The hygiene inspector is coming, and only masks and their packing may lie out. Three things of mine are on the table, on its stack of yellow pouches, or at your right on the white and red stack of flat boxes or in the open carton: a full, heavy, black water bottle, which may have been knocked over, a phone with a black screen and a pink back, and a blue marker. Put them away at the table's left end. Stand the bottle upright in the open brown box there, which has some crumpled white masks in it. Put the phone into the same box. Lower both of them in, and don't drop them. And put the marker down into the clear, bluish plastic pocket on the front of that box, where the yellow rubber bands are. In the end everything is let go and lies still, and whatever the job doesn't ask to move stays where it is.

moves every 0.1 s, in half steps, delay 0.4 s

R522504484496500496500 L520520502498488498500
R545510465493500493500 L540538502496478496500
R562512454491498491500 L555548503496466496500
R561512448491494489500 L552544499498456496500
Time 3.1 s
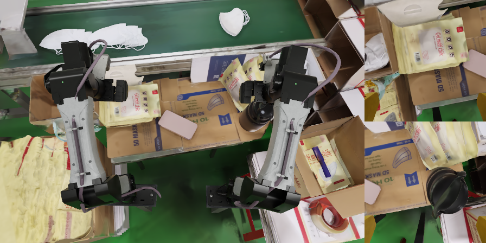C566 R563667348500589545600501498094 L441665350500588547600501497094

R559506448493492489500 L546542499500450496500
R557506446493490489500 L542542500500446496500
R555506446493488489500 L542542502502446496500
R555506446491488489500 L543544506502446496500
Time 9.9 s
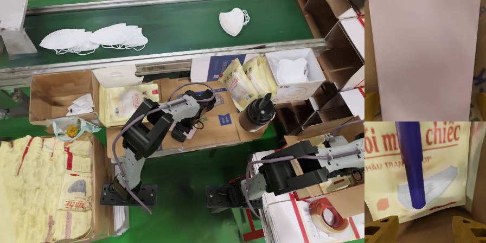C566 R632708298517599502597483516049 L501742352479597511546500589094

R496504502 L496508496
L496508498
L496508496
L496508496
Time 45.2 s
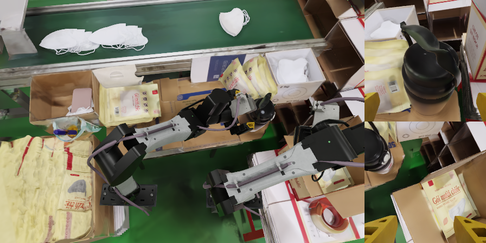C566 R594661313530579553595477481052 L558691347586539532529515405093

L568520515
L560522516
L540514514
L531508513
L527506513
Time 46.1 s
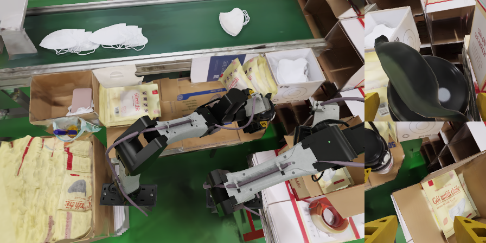C566 R594661313530579553595477481052 L573695351586539532527517405093

L513504505
L517508504
L517510506
L513508505
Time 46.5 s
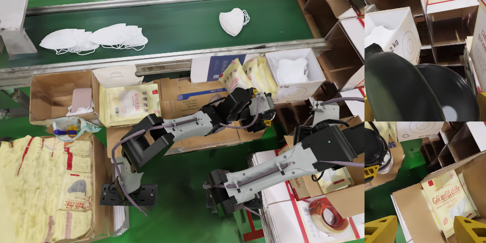C566 R594661313530579553595477481052 L575696352586539532527518405093

L508504503
L504500502
hold
hold
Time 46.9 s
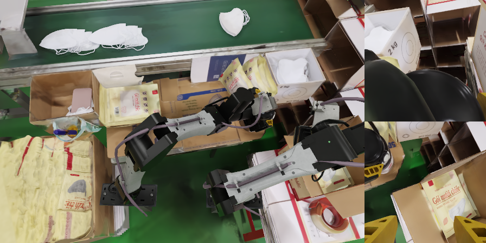C566 R594661313530579553595477481052 L578698353586539532527518405093

L502502500496498500460
L502502500496498500460
L498500504498498500460
L498500504498498500460
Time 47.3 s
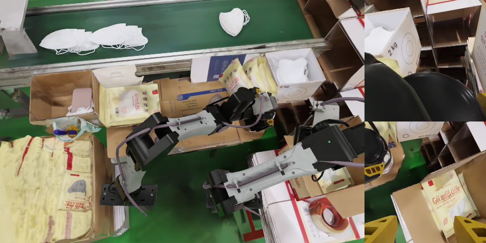C566 R594661313530579553595477481052 L578698353586539532528518406093

L498500502498500500460
hold
hold
hold
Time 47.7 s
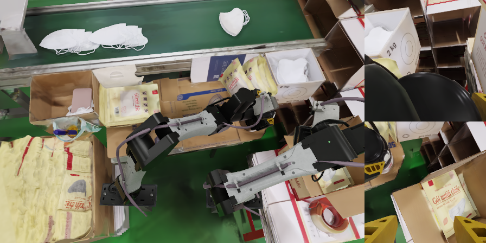C566 R594661313530579553595477481052 L579698353586539532528517406083

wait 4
L497480492
L494460484
L484436480500498498490
L471414475
L455394472503496492490
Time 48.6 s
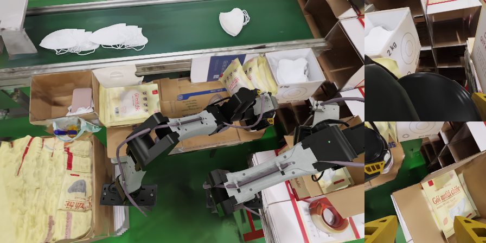C566 R594661313530579553595477481052 L579698353586540533528517406083

L447374473505494487490
L433362477510490481490
L450364483514492477490
L445352489520488474490
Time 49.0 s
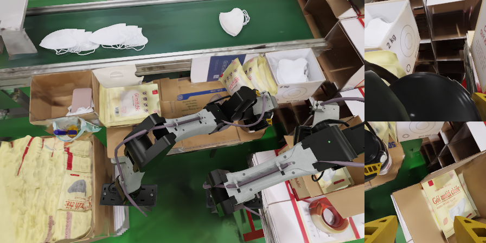C566 R594661313530579553595477481052 L575698351582548532528515405083

L461354496523492474490
L469352495523496472490
L484354498525498471490
L490354497527500469490
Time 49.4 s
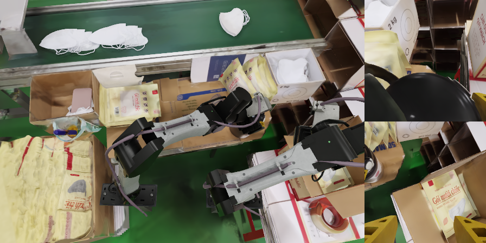C566 R594661313530579553595477481052 L568697348578553533532511406083

L490354497527500469490
L490354497527502469490
L463346496525496471490
L465362495524496476490
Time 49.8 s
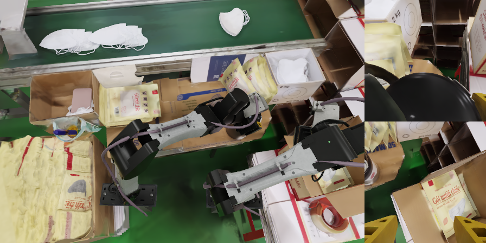C566 R594661313530579553595477481052 L565697348576555534535510407083

L443378496518490482490
L430406499513486489490
L414422501509482493490
L406426505509478493490
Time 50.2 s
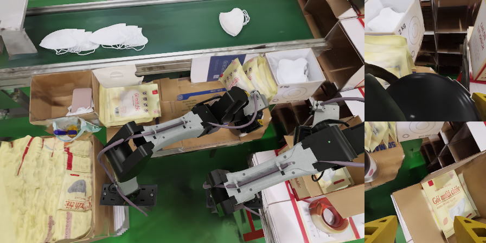C566 R594661313530579553595477481052 L563686347580547538536513408083

L406420509511478491490
L404414510511476489490
L404416508511474489490
L404422508511474489490
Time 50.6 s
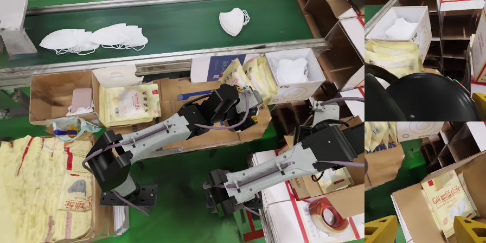C566 R594661313530579553595477481052 L553679346577546544542514410083

L404432510509472491490
L405442512509472493490
L405448512509470493490
L403450514509470493490
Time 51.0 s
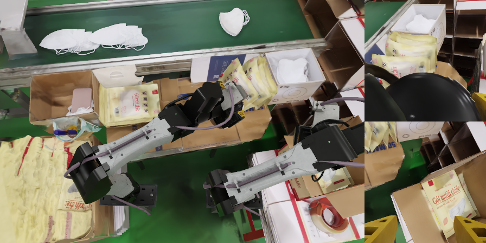C566 R594661313530579553595477481052 L539671347572544553552515416083

L403450514508470495490
L403450514508470495490
L405450512510470495490
L407448511510472495490
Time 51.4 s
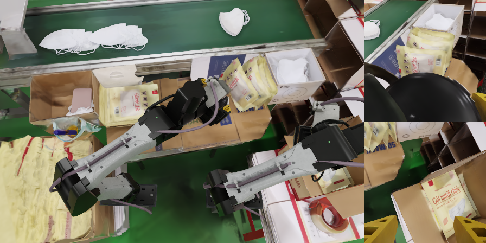C566 R594661313530579553595477481052 L526666348565544562563516424083

L405450512510472495490
L405452514510472495490
L407450513510472495490
L409448511510472497490
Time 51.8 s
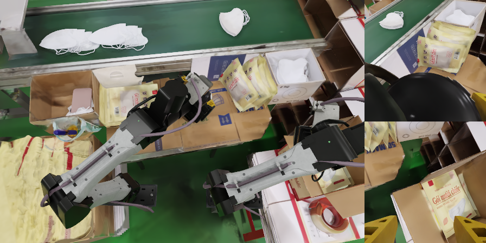C566 R594661313530579553595477481052 L511662350556543571572516433083

L408446509510472497490
L411440511512474495490
L411430513516474494490
L413424511518476494490
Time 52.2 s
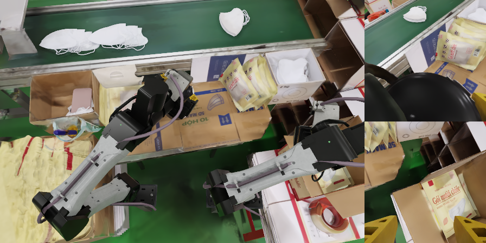C566 R594661313530579553595477481052 L496660351545545577581516444083

L418422506518480494490
L420424506518482496490
L422428506516484498490
L424432508516484500490
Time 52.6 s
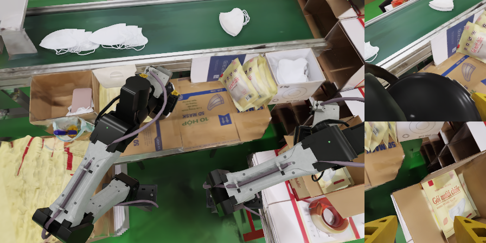C566 R594661313530579553595477481052 L481659354530547583590516459083

L426434507516486502490
L426436507514486503490
L428438507514488503490
L431440511515488505490
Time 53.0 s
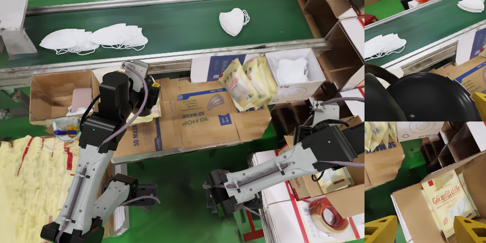C566 R594661313530579553595477481052 L465656356517546587596514474083

L433444517513490505490
L432448519511490505490
L432448521511488505490
L432450521511488505490
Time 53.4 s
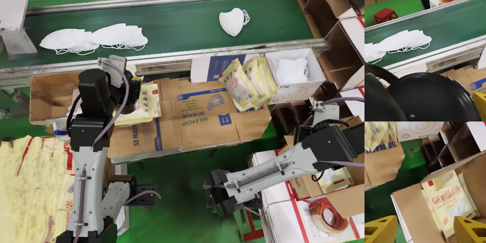C566 R594661313530579553595477481052 L450653357504544590598514489083

L432450521511488505490
L430452523511488507490
L428450525513488509490
L428452527513490509490
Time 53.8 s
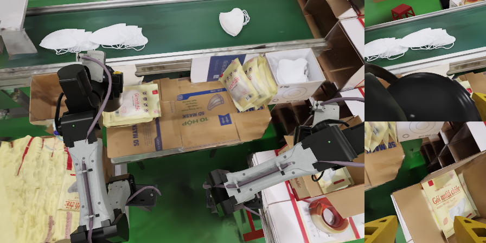C566 R594661313530579553595477481052 L436651360492545589599514502083

L427454529513490509490
L429456531511488509490
L429458531511488509490
L427458531511486509490
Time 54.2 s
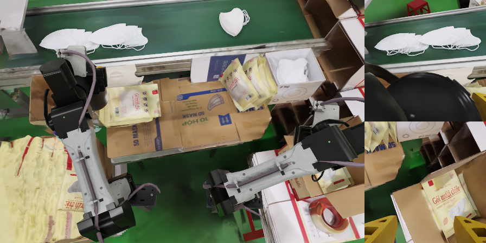C566 R594661313530579553595477481052 L422651363481545587598513515083

L420458528511484509490
L416458528511482509490
L414458527511480511490
L441452518511486511490
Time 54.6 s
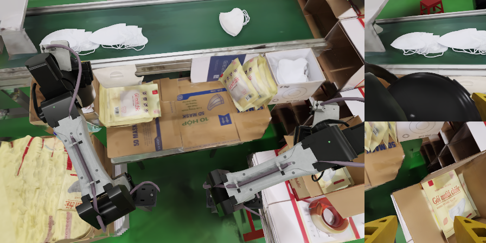C566 R594661313530579553595477481052 L410653367472546585596513524083

L447452515511486509490
L449448515513488509490
L446446520513486509490
L459446514513490511490
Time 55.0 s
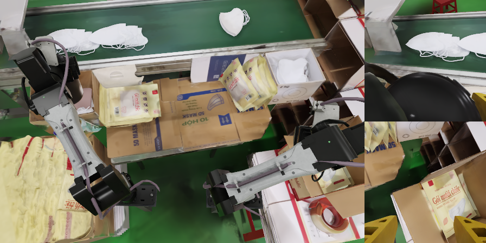C566 R594661313530579553595477481052 L397656371463546581593515534083

L465448510513490509490
L467444507513492509490
L465444510513492511490
L467442509513492511490
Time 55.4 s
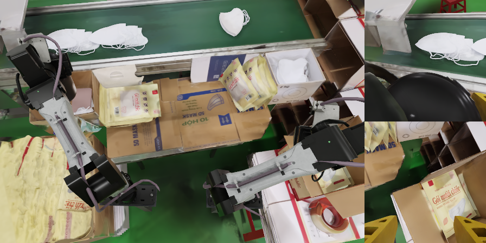C566 R594661313530579553595477481052 L391656374459546579591515539083

L471442507511492511490
L471442507511492511490
L471444507513494511490
L473446507513494511490
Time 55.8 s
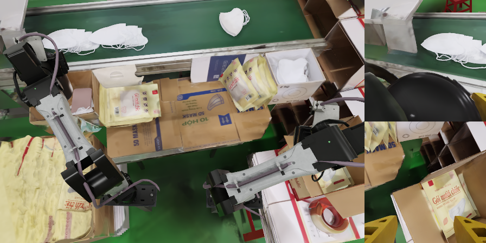C566 R594661313530579553595477481052 L387657375457546577590515542083

L476444504511494511490
L484444504511496511490
L488440501511496511490
L490440501513498511490
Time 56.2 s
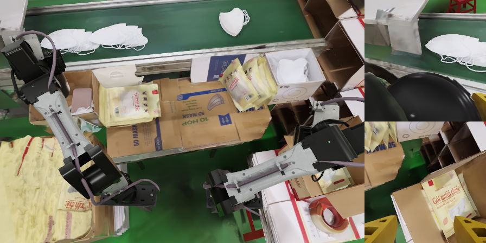C566 R594661313530579553595477481052 L385657376454546576589515544083

L490440501513498511490
L490440501513498509490
L492446501511498509490
L494460501509498507490
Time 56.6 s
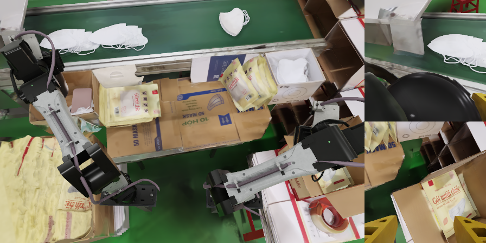C566 R594661313530579553595477481052 L384658376453546575588515545083

L496484500
hold
L500506498
L500506498
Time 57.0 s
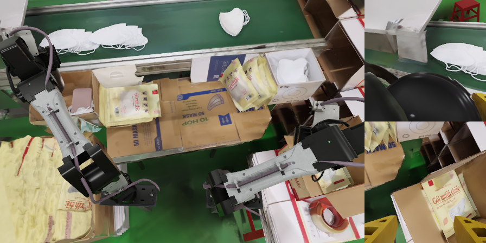C566 R594661313530579553595477481052 L382650376451540578587516547083

L500534498494500497490
L500564498489500495490
L498592498485500491490
L498618498481500490490
L490626497481500490490
L480620500485500493490
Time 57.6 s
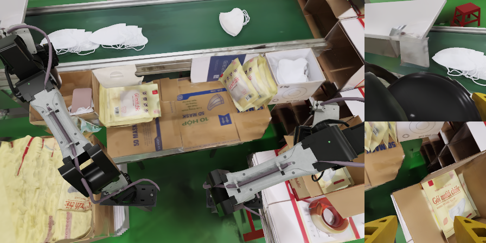C566 R594661313530579553595477481052 L382650377450539578587517547083

L470614501490500497490
L468618503490502497490
L476628502487504495490
L484634502487506493490
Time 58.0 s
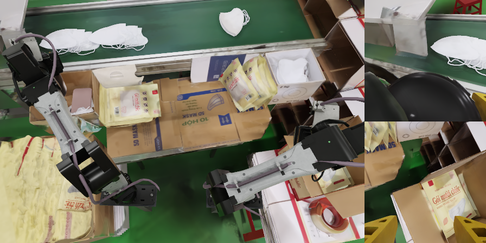C566 R594661313530579553595477481052 L380663377451544575587516547083

L500636500487508491490
L512628499487510491490
L520602498489510491490
L520584496489510495490
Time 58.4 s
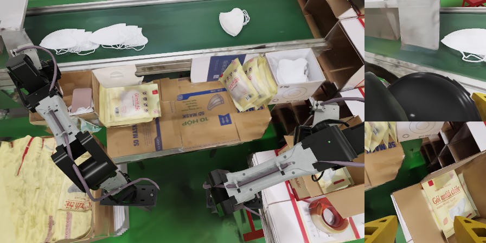C566 R594661313530579553595477481052 L372675377447542574584517551083

L520570496492508497490
L518568496494508497490
L520574496491508495490
L520580494489508493490
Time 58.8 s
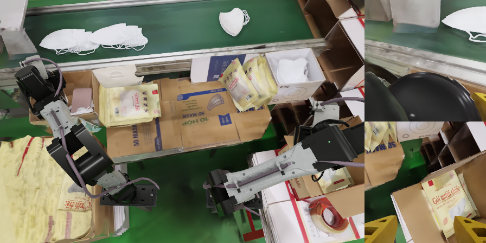C566 R594661313530579553595477481052 L372688378448545573585517550083

L521580492489508493490
L521574494489508493490
L521566494491508493490
L521562494491508495490
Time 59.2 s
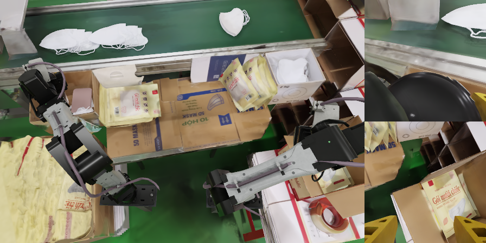C566 R594661313530579553595477481052 L371691378448543574585517550083

L521560494491508495490
L521560492491508493490
L521558492489508493490
L521554492491508493490
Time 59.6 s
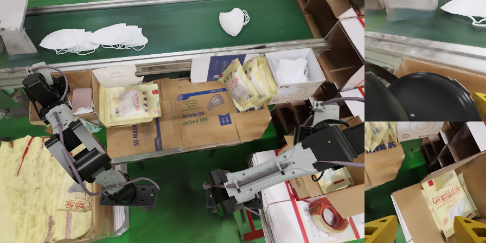C566 R594661313530579553595477481052 L371695378448543574585517550083

L521550492491508495490
L521548492491508495490
L521548492491508495490
L521546492491508495490
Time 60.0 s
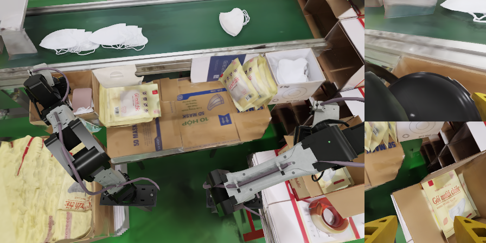C566 R594661313530579553595477481052 L371697378448544573585517550083

L519542492491508493490
L514526497494506497490
L510518497496502496490
L508516495
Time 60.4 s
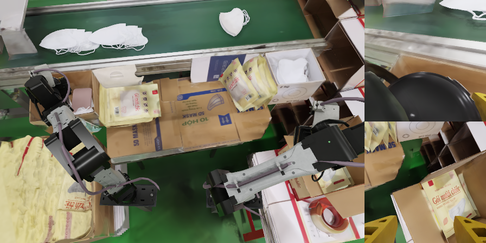C566 R594661313530579553595477481052 L372699377449545574586517549083

L506516495
L506516495
L504510498498500496514
L502504500498500496512
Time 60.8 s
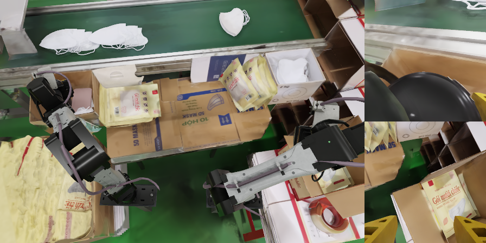C566 R594661313530579553595477481052 L373700377451545574587518547083

L502504500498500496510
L502516500493500493500
L500526500491500493500
L500526500491498493500
L510516483491498491500
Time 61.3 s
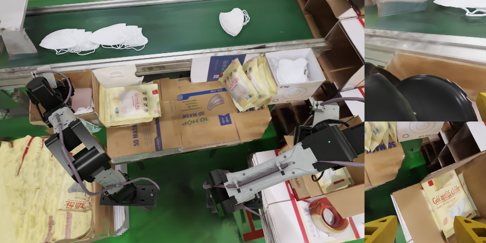C566 R594661313530579553595477481052 L373697378450542576587518547093

L521502468491498491500
L528480455495498494500
L531476449
L532496442493498493500
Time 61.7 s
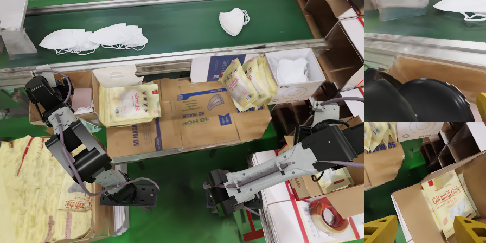C566 R594661313530579553595477481052 L374698377451544575587518546093

L533516444489498489500
L533520444489498489500
L533516446489500489500
L522526462489500489500
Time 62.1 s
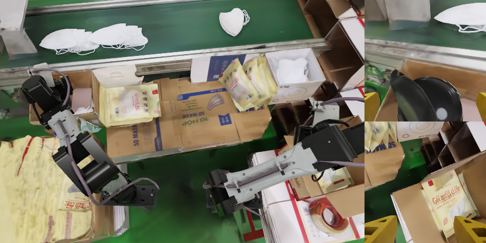C566 R594661313530579553595477481052 L378686371450540577586519547093

L512538479489500489500
L505556489487500487500
L503560492487498487500
L501558492487498487500
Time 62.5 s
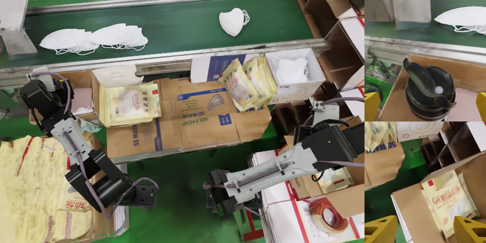C566 R594661313530579553595477481052 L383679364449540577586519547093

L501558492487498487500
L499548492489498489500
L498536496493498493500
L498522498
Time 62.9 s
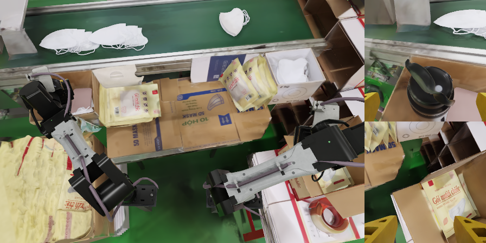C566 R594661313530579553595477481052 L383680363450541577587519546093

L498510500
hold
hold
hold
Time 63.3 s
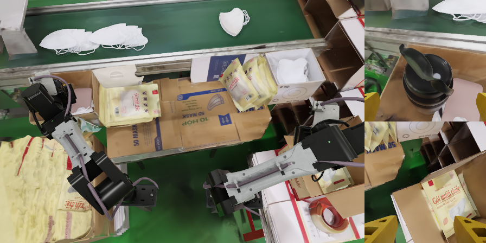C566 R594661313530579553595477481052 L384686362452546574587517546093

hold
hold
hold
hold
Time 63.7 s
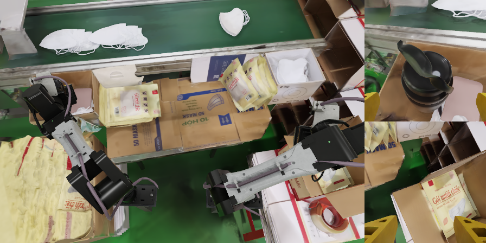C566 R594661313530579553595477481052 L383686362452547574587517546093

hold
hold
hold
hold
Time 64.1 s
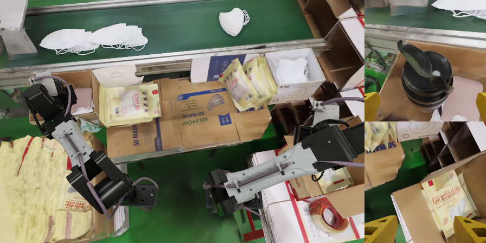C566 R594661313530579553595477481052 L383686362452547574587517546093

hold
hold
hold
hold
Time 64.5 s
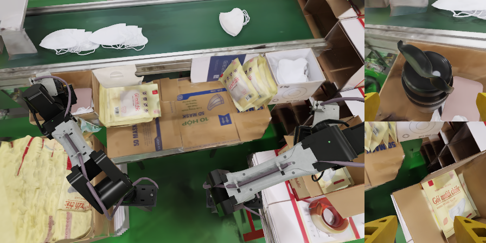C566 R594661313530579553595477481052 L383686362452547574587517546093

done
